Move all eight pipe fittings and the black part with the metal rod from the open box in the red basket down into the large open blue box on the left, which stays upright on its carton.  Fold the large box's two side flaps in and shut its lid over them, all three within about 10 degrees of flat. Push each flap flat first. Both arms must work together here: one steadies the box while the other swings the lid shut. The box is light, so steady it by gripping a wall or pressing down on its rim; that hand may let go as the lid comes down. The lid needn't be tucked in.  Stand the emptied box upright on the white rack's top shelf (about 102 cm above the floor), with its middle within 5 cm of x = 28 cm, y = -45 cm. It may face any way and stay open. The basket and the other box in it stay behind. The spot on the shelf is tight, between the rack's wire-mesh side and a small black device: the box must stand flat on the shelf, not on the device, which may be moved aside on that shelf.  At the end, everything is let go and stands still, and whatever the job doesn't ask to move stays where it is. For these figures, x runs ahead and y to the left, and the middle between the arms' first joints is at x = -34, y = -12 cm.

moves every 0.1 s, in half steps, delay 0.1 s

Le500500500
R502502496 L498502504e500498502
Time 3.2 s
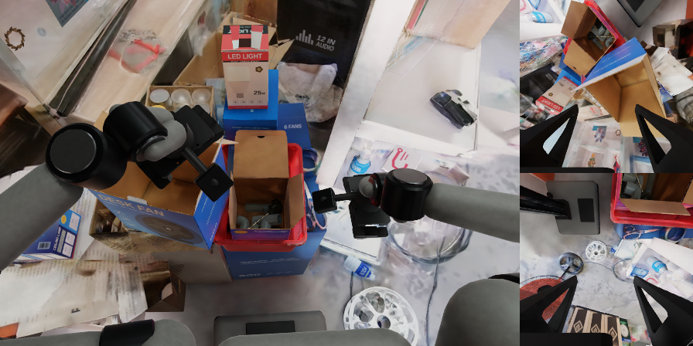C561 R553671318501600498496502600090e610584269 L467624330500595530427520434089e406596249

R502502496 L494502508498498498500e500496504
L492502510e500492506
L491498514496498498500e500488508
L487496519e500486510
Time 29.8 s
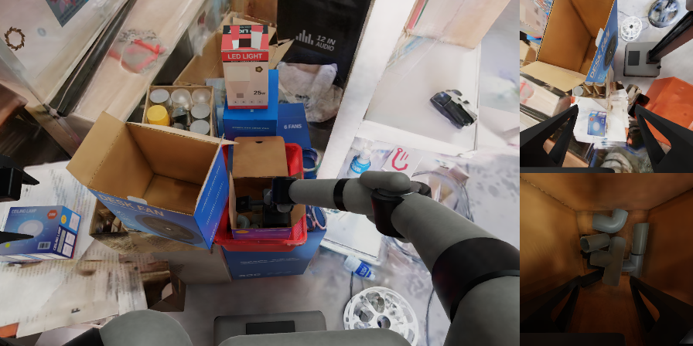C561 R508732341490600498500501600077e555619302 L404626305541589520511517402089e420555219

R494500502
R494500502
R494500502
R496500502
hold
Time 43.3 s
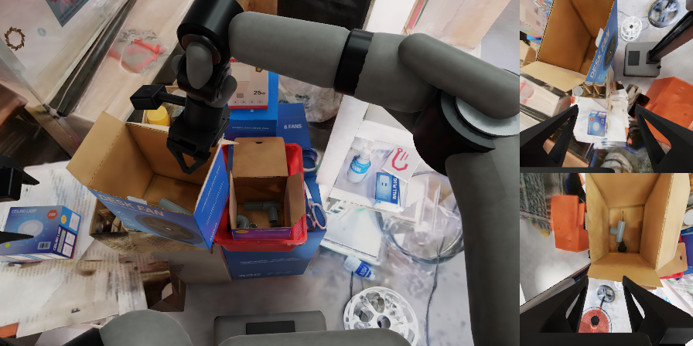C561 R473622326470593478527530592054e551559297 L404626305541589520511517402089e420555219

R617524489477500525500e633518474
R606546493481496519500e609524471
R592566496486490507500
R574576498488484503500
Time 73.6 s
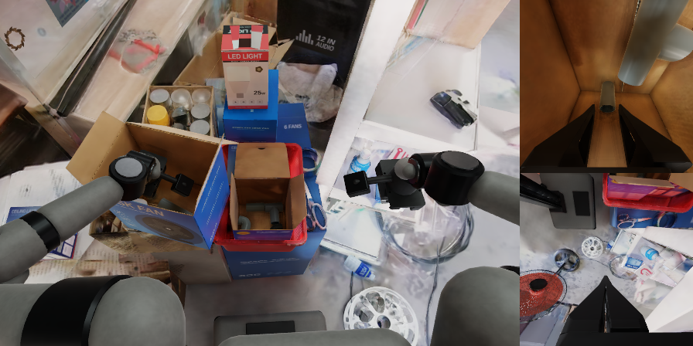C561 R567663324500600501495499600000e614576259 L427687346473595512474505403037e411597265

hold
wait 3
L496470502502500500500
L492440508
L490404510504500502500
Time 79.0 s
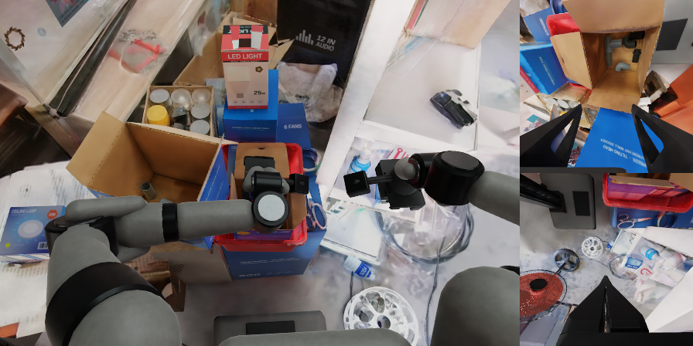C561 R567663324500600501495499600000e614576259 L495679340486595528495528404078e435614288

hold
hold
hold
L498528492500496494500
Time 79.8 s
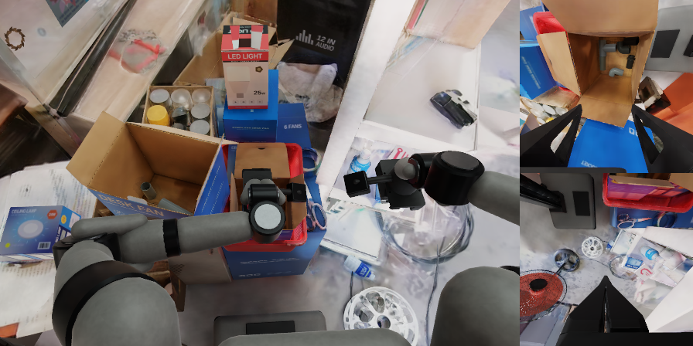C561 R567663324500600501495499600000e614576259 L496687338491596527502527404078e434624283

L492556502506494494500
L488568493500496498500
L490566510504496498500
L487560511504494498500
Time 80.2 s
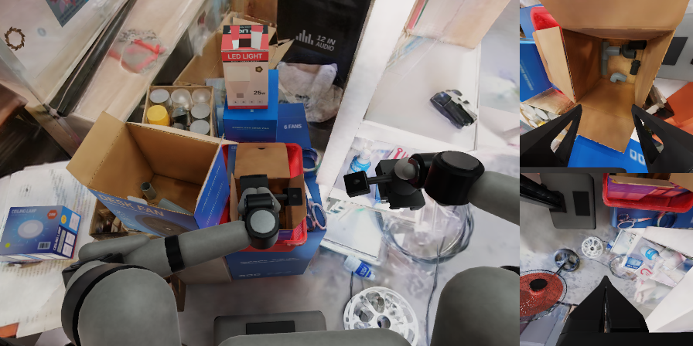C561 R567663324500600501495499600000e614576259 L494698339493595531508532405078e435634277

L496564506502500500500
L497564522
L495546520
L497546516498504506500
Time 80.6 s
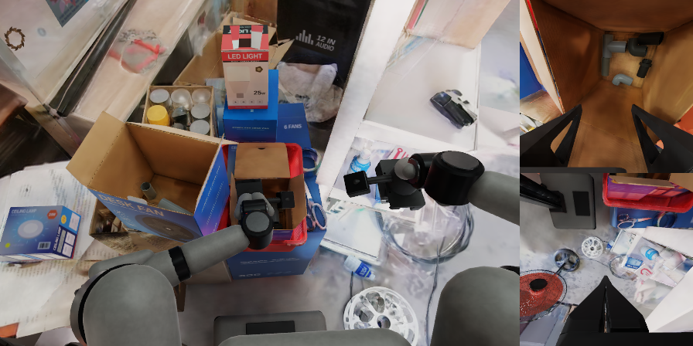C561 R567663324500600501495499600000e614576259 L491710342492594533509533406078e438641273

L499554524496508510500e532518508
L495564522491508512500e538520510
L498566510488506509500
L504568494482506507500
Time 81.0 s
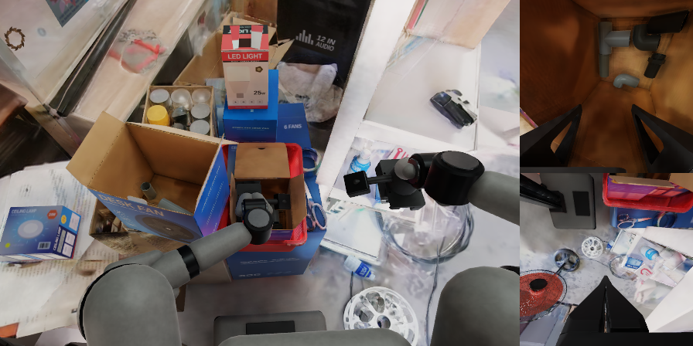C561 R567663324500600501495499600000e614576259 L489721346487595529503530405078e443645274

L504558492482506505500
L506536496488504501500
L506530496486500501500
L502530494482500503500
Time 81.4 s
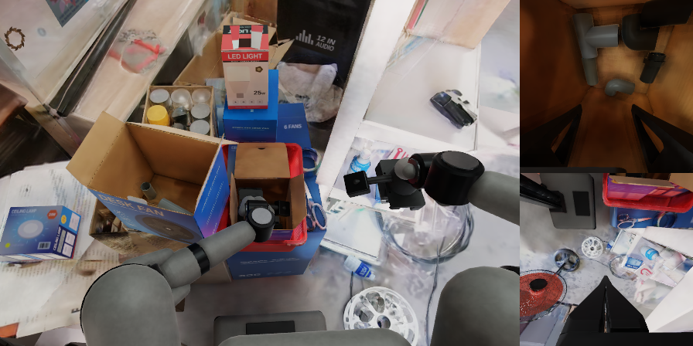C561 R567663324500600501495499600000e614576259 L489732345484597519499520402078e448646276

L502528494482500503500
L502516500486500503500
L500512500488500501500
L500512498490500502500
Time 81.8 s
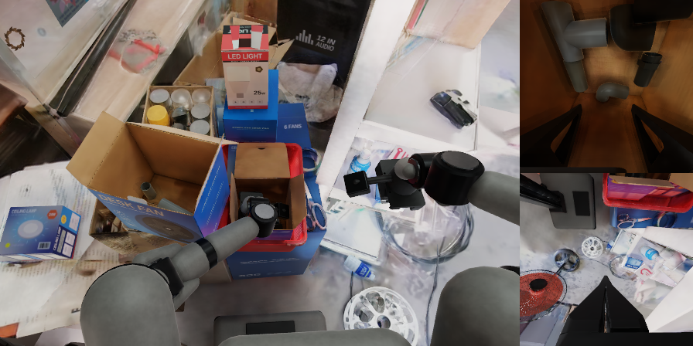C561 R567663324500600501495499600000e614576259 L489737343481598508500508400078e453646278

L496512496490500502500
L498510496490500502500
L498510496490498502500
L500506498492500500500
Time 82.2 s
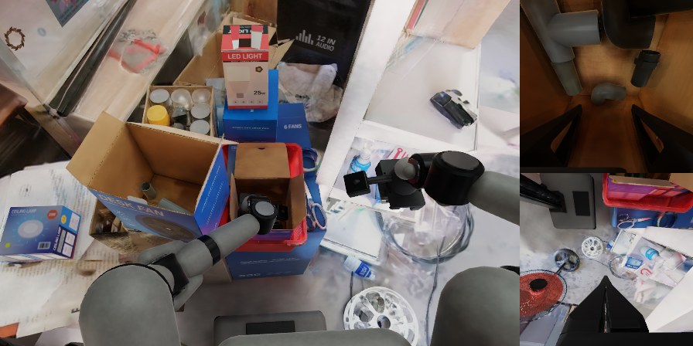C561 R567663324500600501495499600000e614576259 L487740341479598501500501400078e455646280

hold
L502498504
hold
hold
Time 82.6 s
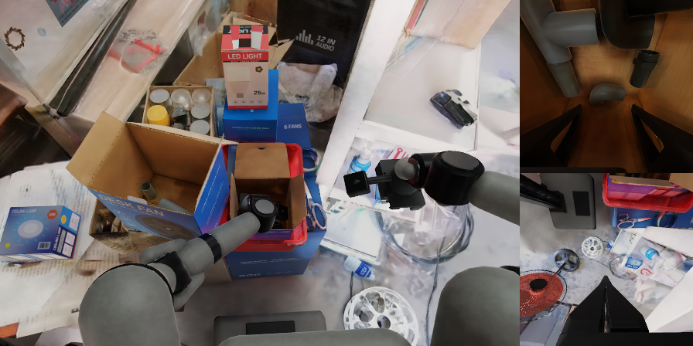C561 R567663324500600501495499600000e614576259 L487740341479598499500499400078e456646281

hold
hold
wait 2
L502510496496498502506
L502520494494498502506
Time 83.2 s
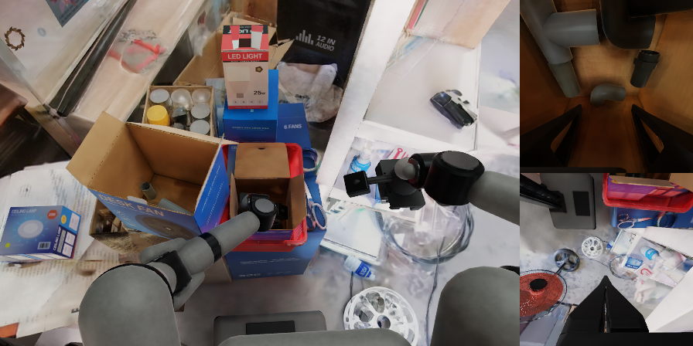C561 R567663324500600501495499600000e614576259 L487740341479598498500498400079e457646281

L504522494
L504520498
L502522498
L500520500
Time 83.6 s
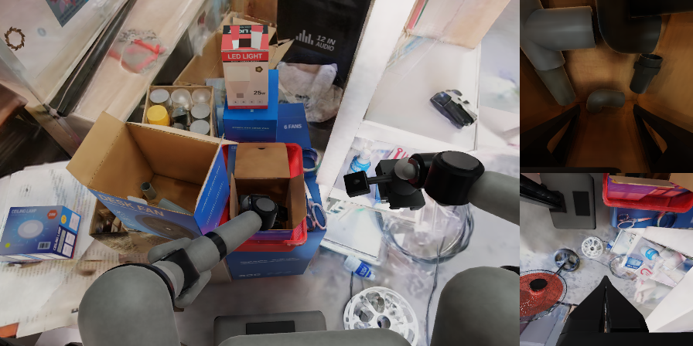C561 R567663324500600501495499600000e614576259 L488744341479598494501495400083e460646282

L502516504
L502516504
L502512502
L500510502
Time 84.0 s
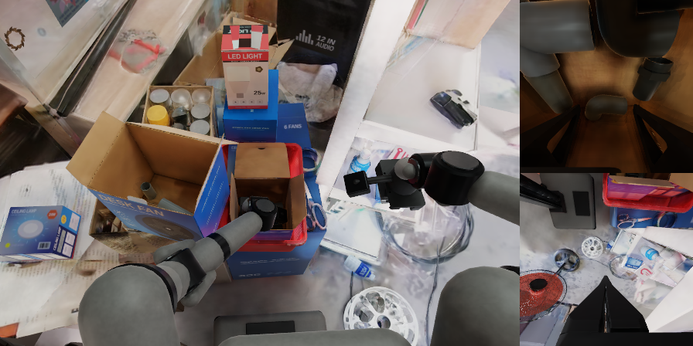C561 R567663324500600501495499600000e614576259 L488747341479598494502495400083e463647282

L498512504
L496512506
L498506504502502502492
L502502502502502502492
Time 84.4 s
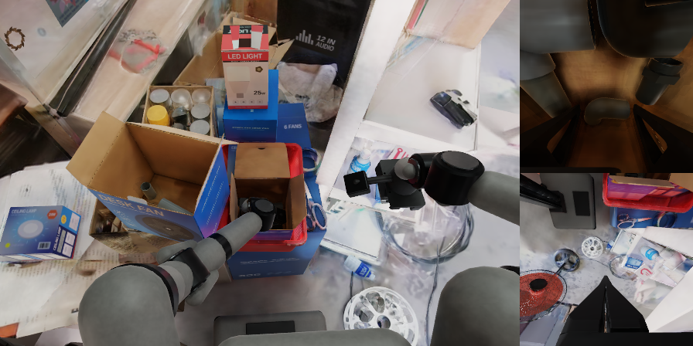C561 R567663324500600501495499600000e614576259 L487749341478597494502495400082e464647282

L502500502502502502485
L500500502502502500485
L498500502502500500485
L498502502502500500485
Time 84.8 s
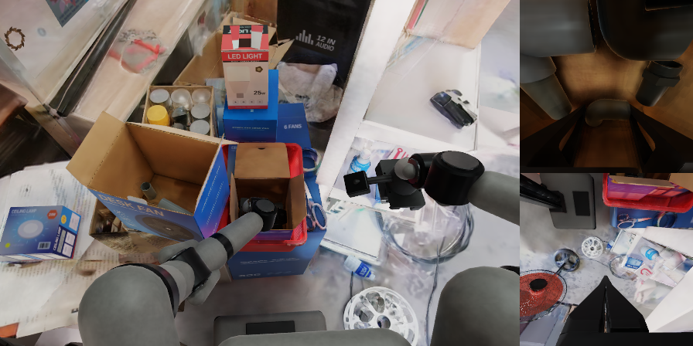C561 R567663324500600501495499600000e614576259 L487749341478597494501495400065e465647282

L500500502502500500492
L500500500502500500492
L500500502502500500492
hold
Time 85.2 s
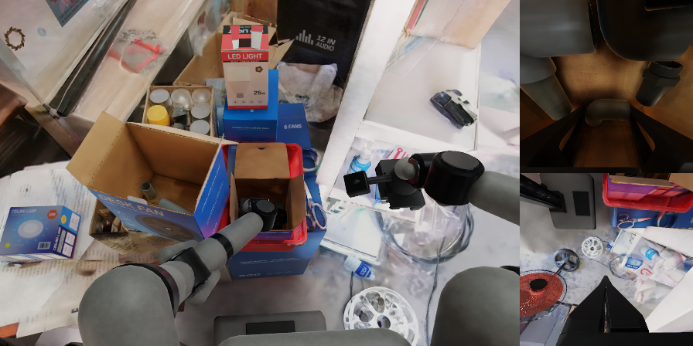C561 R567663324500600501495499600000e614576259 L487749341478597495501495400065e464647282

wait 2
L494486502
L488472501500502502490
L486460493504500502490
L486452493510498500490
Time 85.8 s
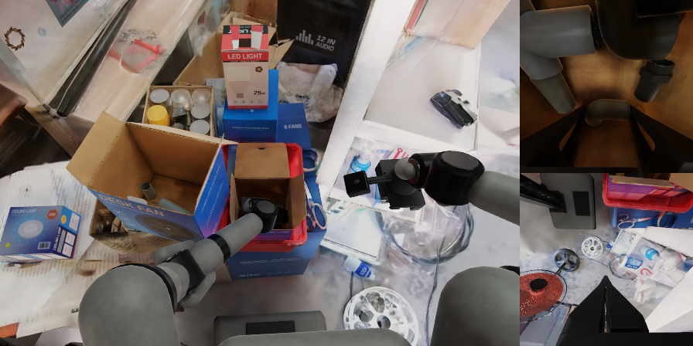C561 R567663324500600501495499600000e614576259 L488746342478598499499498400065e461647281

L494446492514498495490
L494442494518498495490
L492436502518498495490
L494434508514498497490
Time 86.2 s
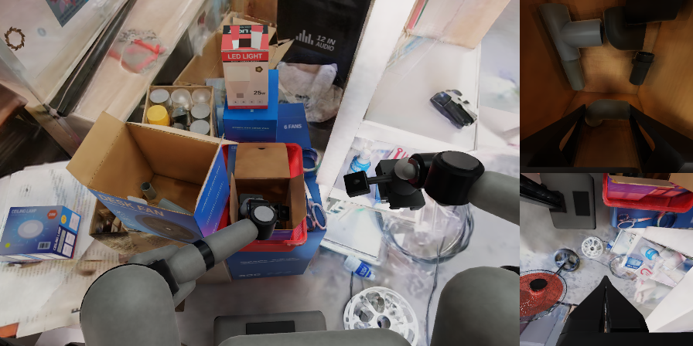C561 R567663324500600501495499600000e614576259 L489734341482598511500511401065e450646277

L491426514514498499490
L495422512512498499490
L494418506510498500490
L492416504510496502490
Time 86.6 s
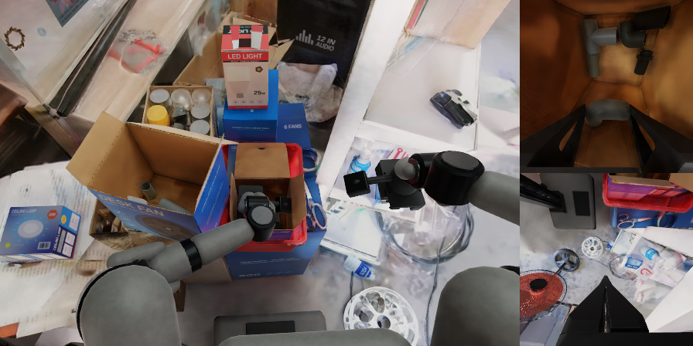C561 R567663324500600501495499600000e614576259 L489719343484596521501522402065e442641277

L490406504510498502490
L490400504510498502490
L492388502506500502490
L500384496502504502490
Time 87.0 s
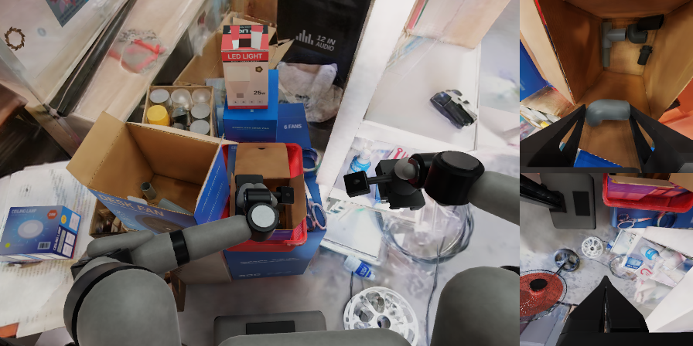C561 R567663324500600501495499600000e614576259 L489700343483594528501529404065e437631281

L506378492502508502490
L507380488502508504490
L507382482502510504490
L507380482502512506490
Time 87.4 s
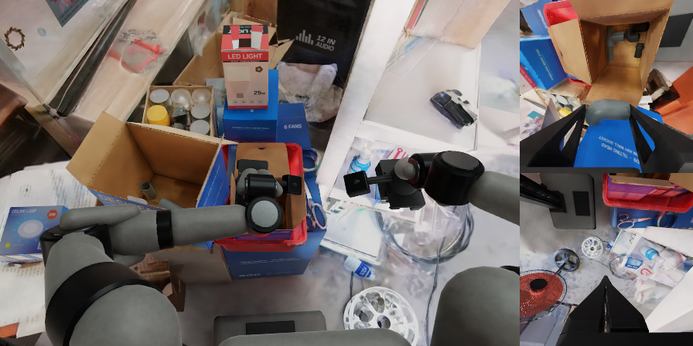C561 R567663324500600501495499600000e614576259 L492677340484594531495530405065e433613286

L503382478502512508490e493376512
L499382476502512508490e496372502
L493378480504512510490
L489378481503510512490
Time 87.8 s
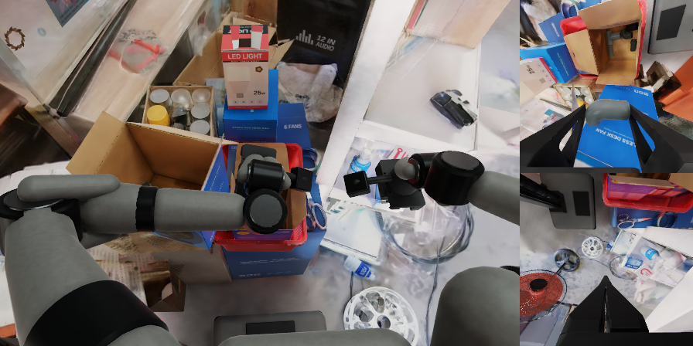C561 R567663324500600501495499600000e614576259 L493654335483593534485531406065e431592287

L477386475497510514490
L469388475497508512490
L447396479495504512490e469408426
L433410477491502514490e466416412
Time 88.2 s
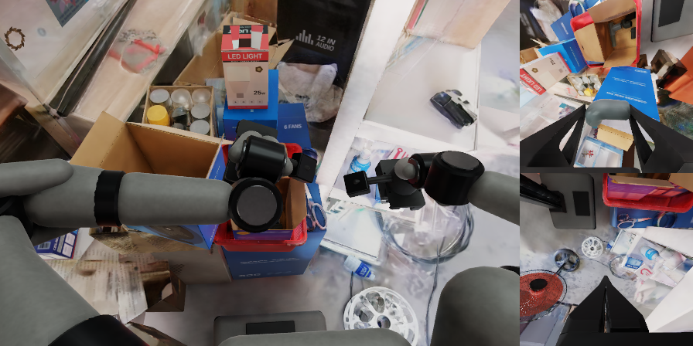C561 R567663324500600501495499600000e614576259 L490631331479591535475529408065e427573279

L410428490490500510490
L396448493484498507490
L380500492472494501490
L382528496468494492490e468490416
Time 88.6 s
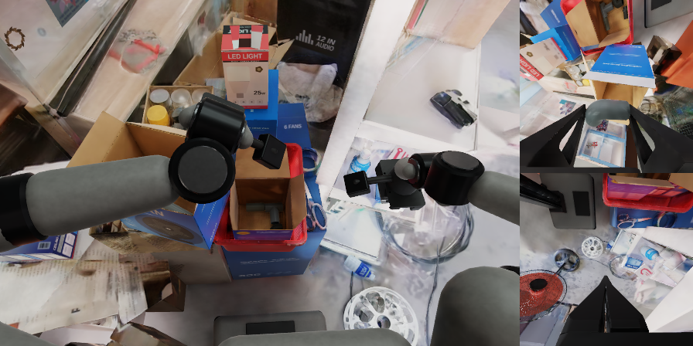C561 R567663324500600501495499600000e614576259 L473617330474592529471521407065e419564262

L392554507469496485490e481492437
L399560517473496481490
L421574518473498477490
L431594511471498475490
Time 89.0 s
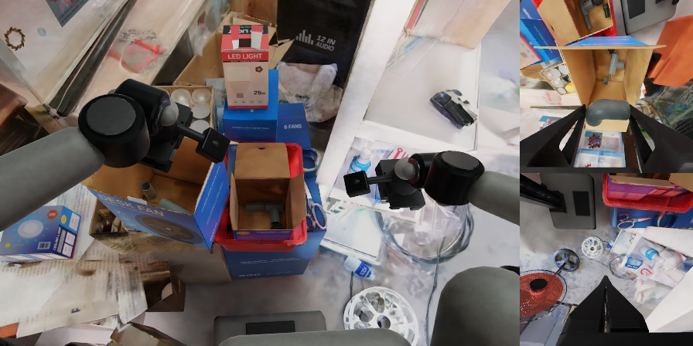C561 R567663324500600501495499600000e614576259 L454627333485598510471506404065e414565252

L445604509473500473490
L453606510475502471490
L466610508477502473490
L482614505479502475490
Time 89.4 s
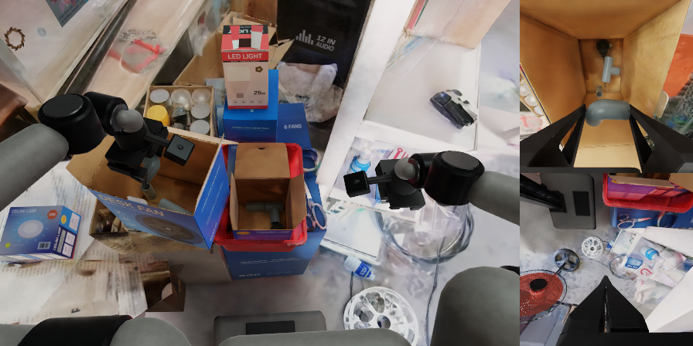C561 R567663324500600501495499600000e614576259 L442648335503600493471495405065e411573255

L496614502485504481490
L498612502491502488490
L500598502496502494490
L500586504
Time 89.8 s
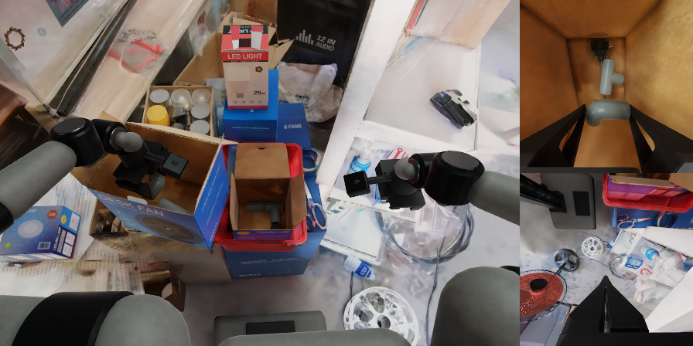C561 R567663324500600501495499600000e614576259 L440670336514598485469490406065e410584262

L502568502
L502554504
L498540504500502500490
L496532506502500502490
